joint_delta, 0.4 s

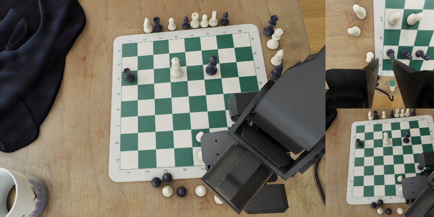R joints 45 69 39 -60 0 44, 116 119 58, 0 0 -100, 3 -100 0, 25. Camera 221 204 563, 9 -35 -93, -99 1 -10

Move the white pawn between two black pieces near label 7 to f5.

R598560527536499604500
